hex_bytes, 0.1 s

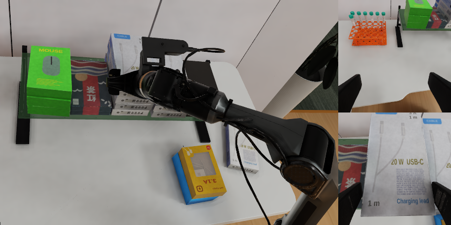R 109 615 561, -12 74 67, 98 -1 19, 99. L -145 592 180, -9 53 84, 99 -6 15, 100. Camera 859, 23 76 60, 96 -29 0

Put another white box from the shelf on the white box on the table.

8008027F8800800800000800800800800800800000
